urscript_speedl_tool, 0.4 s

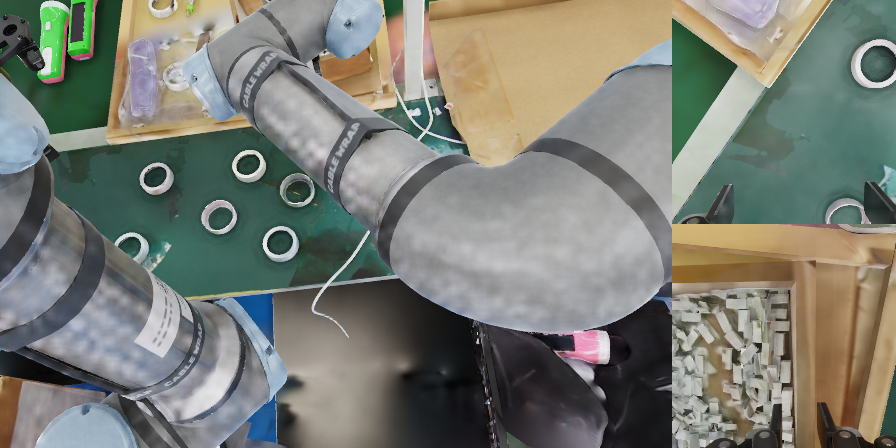R -137 709 595, -3 99 16, 21 17 -96, 27. L -533 640 448, 0 100 1, 65 0 -76, 88. Camera 763, -12 91 40, 99 13 0

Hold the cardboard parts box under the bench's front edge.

speedl(in_tool([0.000, 0.000, 0.000, 0.01, 0.00, 0.00]), a=5) # right
rq_move(255) # right
speedl(in_tool([0.000, 0.000, 0.000, 0.00, 0.00, 0.00]), a=5) # left
rq_move(0) # left
